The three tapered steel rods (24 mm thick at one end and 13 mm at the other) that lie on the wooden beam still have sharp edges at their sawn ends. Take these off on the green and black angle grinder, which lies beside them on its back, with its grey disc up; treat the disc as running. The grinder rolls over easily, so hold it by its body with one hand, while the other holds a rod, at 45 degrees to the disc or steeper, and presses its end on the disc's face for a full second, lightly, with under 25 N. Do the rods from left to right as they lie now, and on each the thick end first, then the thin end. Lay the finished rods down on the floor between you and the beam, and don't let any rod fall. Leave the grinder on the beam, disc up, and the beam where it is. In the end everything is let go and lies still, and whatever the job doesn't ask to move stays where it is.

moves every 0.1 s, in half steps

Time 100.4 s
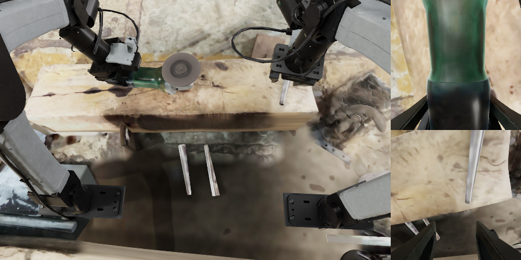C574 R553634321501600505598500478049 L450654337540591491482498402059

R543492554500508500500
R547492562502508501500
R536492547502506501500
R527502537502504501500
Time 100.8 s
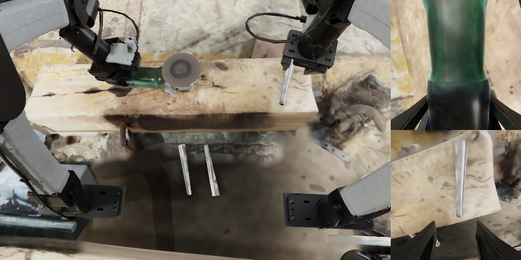C574 R560634329502600506596500473049 L450654337540591491482498402059

R519510530502502501500
R518516534502504501500
R517514536
R509512532
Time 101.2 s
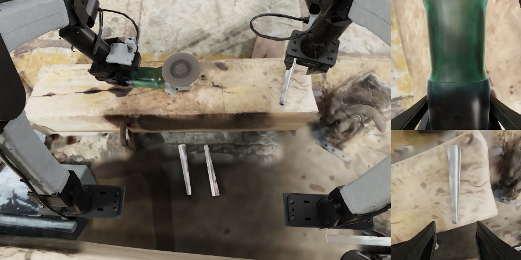C574 R563637331503600503596498471049 L450654337540591491482498402059

R503510527506500502500
R499510523506500502500
R500516518
R502520515
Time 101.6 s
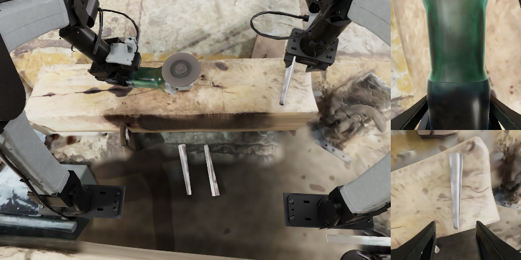C574 R563638333502600506596500471049 L450654337540591491482498402059

R502524510
R502524507
R502518507
R502512507
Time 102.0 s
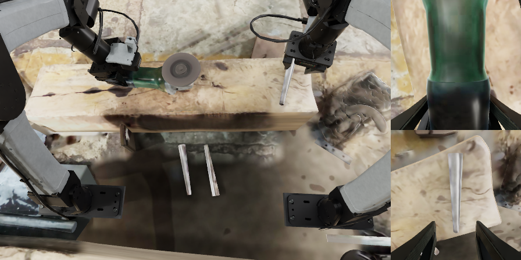C574 R563640333502600506596499471049 L450654337540591491482498402059

R502510507
R500508506
R502510504
R502510504
R502508504
R502508504
R502508504
R502508504
R502508504
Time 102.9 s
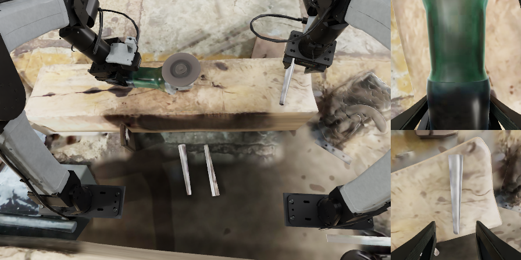C574 R563641333502600506596500471049 L450654337540591491482498402059

R500506503
R499504504
R497500503
hold
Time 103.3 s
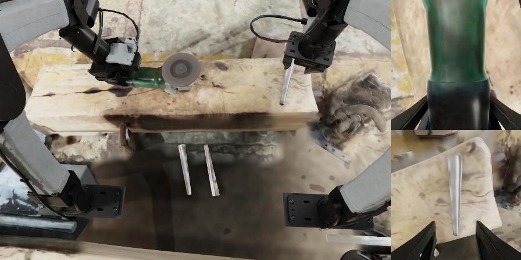C574 R564641334502600505596499471049 L450654337540591491482498402059

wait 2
R499510502
R500520500
R500540497
R501556496
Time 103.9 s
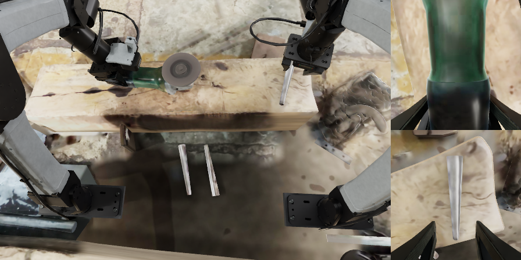C574 R564645333502600505596499471049 L450654337540591491482498402059

R501562498
R499558504500502503500
R499542510
R495532512
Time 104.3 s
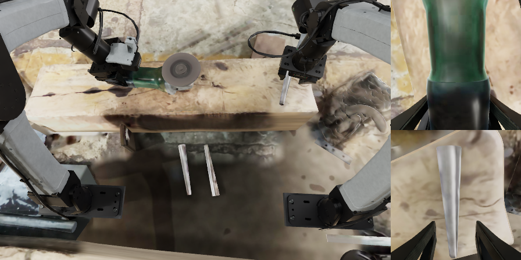C574 R565654333503600504595499470049 L450654337540591491482498402059

R495528509
R496526505
R496520502
R496518502
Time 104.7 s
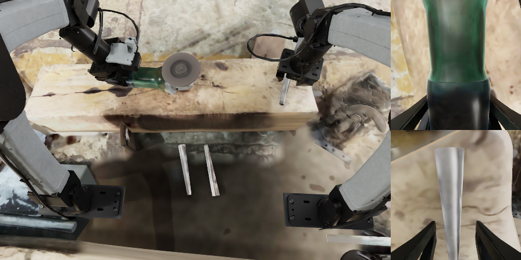C574 R564658333502600504595499470049 L450654337540591491482498402059

R496516502
R497516500
R496512499
R497512497
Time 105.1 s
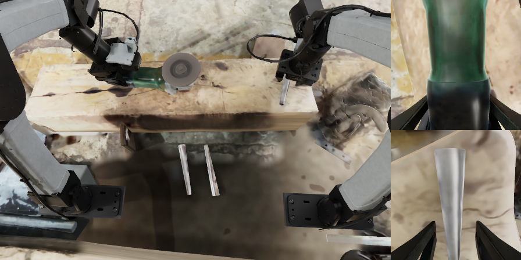C574 R564659333502600505595499470049 L450654337540591491482498402059

R497512497
R497512497
R497506497
R497500497
hold
hold
R497502497
hold
hold
R497502497
R497502497
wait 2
R498502499500500500460
R498502499500500500460
R498502499500500500468
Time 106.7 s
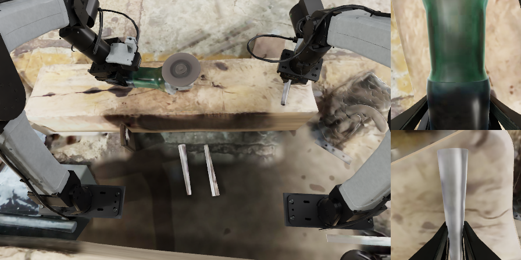C574 R565659333503600505595499470019 L450654337540591491482498402059

R497502497499500502482
R497502497499500502482
R497502497500500500482
R497502497
hold
R497502497
R497502497
R497488497
R498474499
R498442499
R497410500500502503490
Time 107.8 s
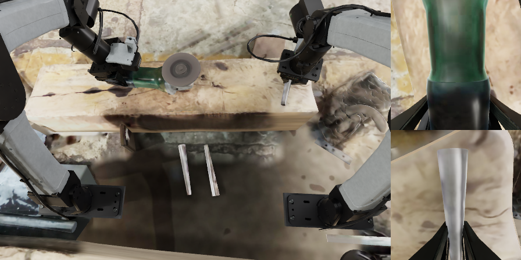C574 R565658333502600503595499470019 L450654337540591491482498402059

R485380505501506508490
R471356517508510515490
R448358523513518525490
R433370519512522532490
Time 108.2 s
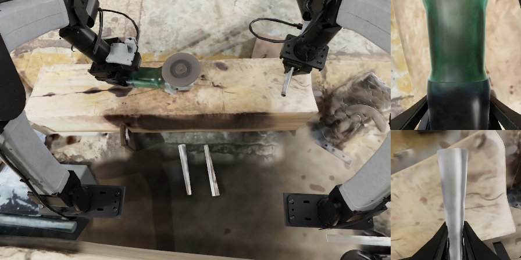C574 R561645335496600502594505465019 L450654337540591491482498402059

R416388511508526539490
R407400509507528543490
R424414508508522536490
R420408512507524541490
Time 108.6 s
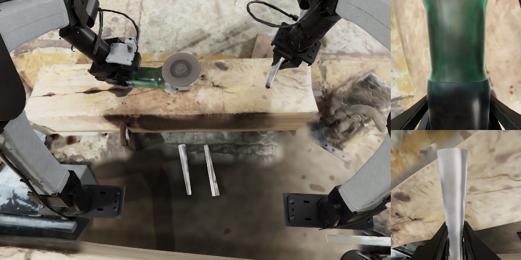C574 R550639335480598501587518454019 L450654337540591491482498402059

R412396516506526545490
R398382517503528551490
R389376512501526557490
R387376502495524557490
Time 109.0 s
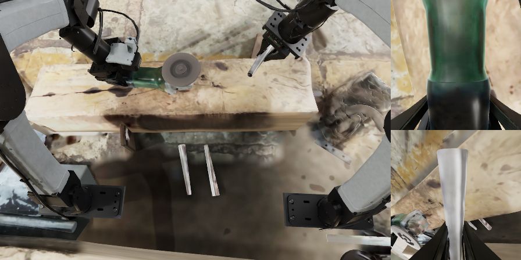C574 R537630336462592502575532442019 L450654337540591491482498402059

R391376494490524557490
R392368490485522559490
R393364486484520561490
R395360480480516559490
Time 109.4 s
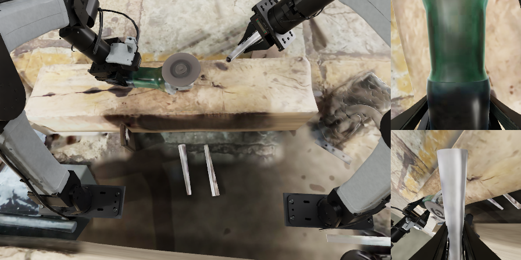C574 R524619335443582500559541430019 L450654337540591491482498402059

R399358473477512560490
R402354470474508560490
R404356464473506561490
R404370461476502561490
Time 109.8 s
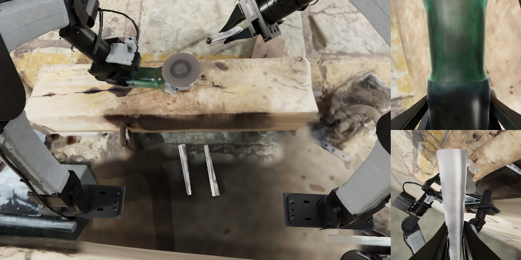C574 R511606332426567494544541420019 L450654337540591491482498402059

R401384461483498562490
R423400472495496551490
R425412474506496551490
R422412480515498553490
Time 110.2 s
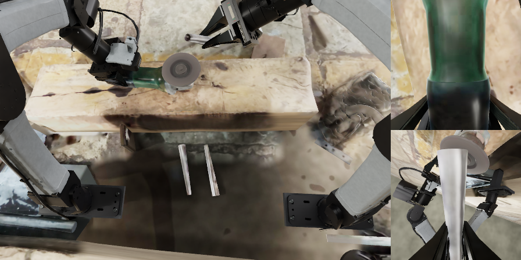C574 R501606328417554488536536414019 L450654337540591491482498402059

R425424482520498550490
R431428488521496545490
R452432500519498536490
R471434506519498527490
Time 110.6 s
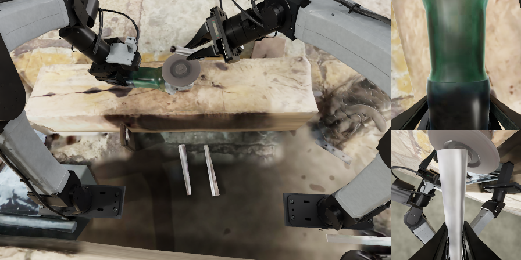C574 R493611326412547490530536412019 L450654337540591491482498402059

R482432505517498523490
R485438502515496519490
R487446499515494516490
R487448499514494515490
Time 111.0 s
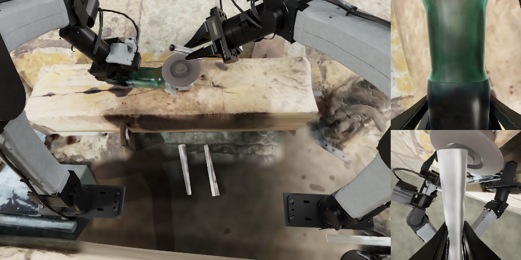C574 R493612326412546491528536411019 L450654337540591491482498402059

R489454501512494513490
R489456501512494513490
R489462501511496512490
R489468501509496511490
R487466502509496511490
R488460505512496511490
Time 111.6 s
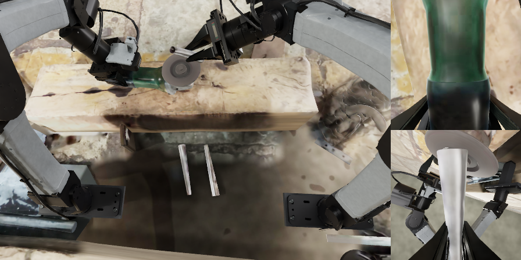C574 R493613326412547490528534410019 L450654337540591491482498402059

R488456505514496512490
R486454504514494512490
R486454504514494512490
R486454504514494512490
R486454504515494513490
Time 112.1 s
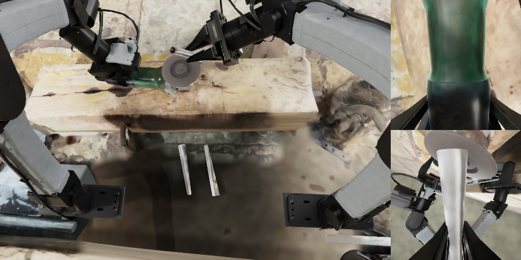C574 R493614326412547490528534410019 L450654337540591491482498402059

R486452504515494513490
R486452504515494513490
R486452504515494513490
R486452504515494513490
R486452504515494513490
R486452504515494513490
R488454505514496512490
R489458504512496511490
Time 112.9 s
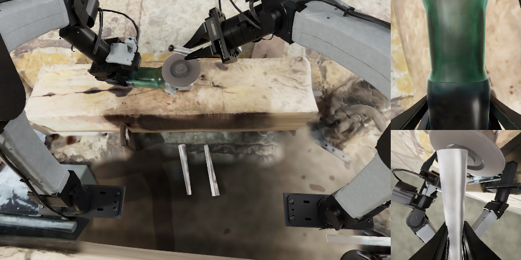C574 R492612327412546491528537411019 L450654337540591491482498402059

R494466500508496509490
R497472497505496507490
R497474497505498507490
R498476499506498505490
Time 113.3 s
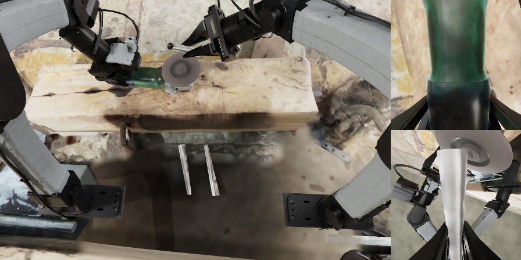C574 R492611327411545491528538412019 L450654337540591491482498402059

R500478497505498504490
R500478497505498504490
R500478497505498504490
R500478497505498504490
R498478496505498504490
R500478497505498504490
R500480497503498505490
R500480497503498505490
R500480497
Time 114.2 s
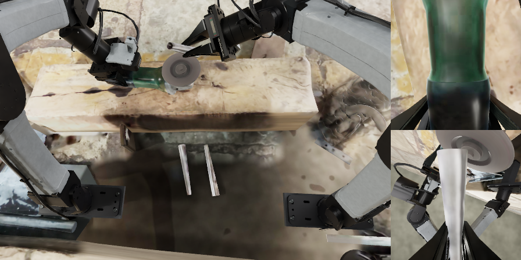C574 R491610327411544491528539412019 L450654337540591491482498402059

R500482497
R500482497
R500482497
R500482497
R500482497
R501484498
R501484498
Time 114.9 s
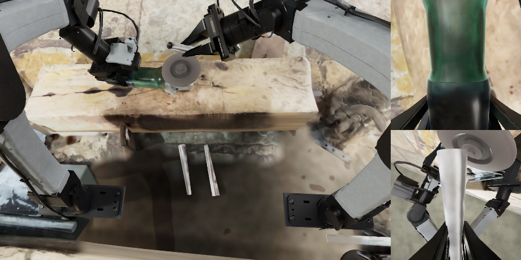C574 R491610327410543490528539412019 L450654337540591491482498402059

R501486498
R501486498
R501486498
R501486498
R501486498
R501486498
R501488498
R501492498
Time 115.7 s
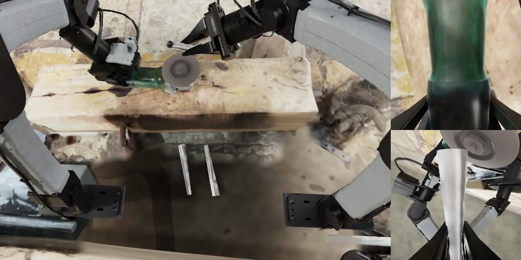C574 R491608327410543491528541413019 L450654337540591491482498402059

hold
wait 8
R500508500
R500514500
R501526498
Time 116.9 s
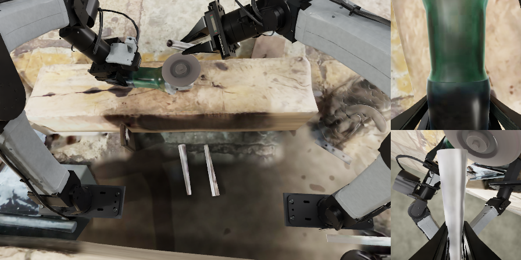C574 R491608327410542491528542414019 L450654337540591491482498402059

R503538497500500497490
R504546495
R503546497
R501544498
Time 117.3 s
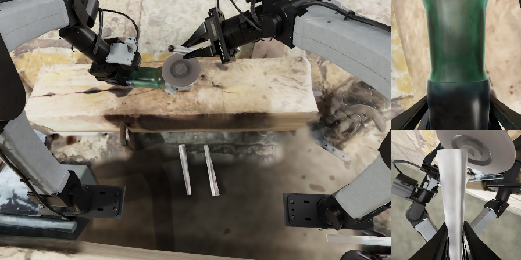C574 R491611326410542491528542414019 L450654337540591491482498402059

R502548501
R503554500497500495490
R505560497494502492490
R510570495488504487490
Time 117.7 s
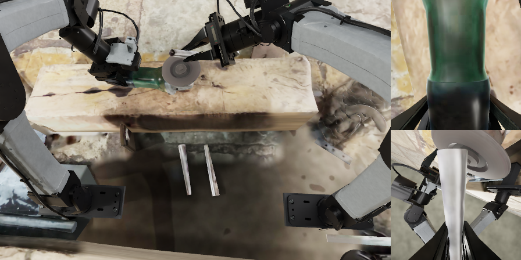C574 R492614326410542491528542414019 L450654337540591491482498402059

R514582493482506481490
R514584493479506479490
R517590493477508477490
R515590492477508477490
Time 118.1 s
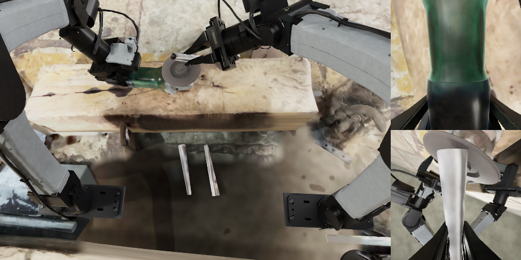C574 R492616325410543491528540413019 L450654337540591491482498402059

R517592493476508476490
R518594492476508476490
R519598490474508475490
R519600490474508475490
R519602490473508473490
R519598490474508475490
R518596492474508475490
R516594490476506476490
R515590492477506477490
R514584493479506479490
R512578495480506480490
R507554498486504485490
R503530503494502492490
R499514504498500496490
R496496507502498501490
R496498507
R496500507
R497506503
R497510503
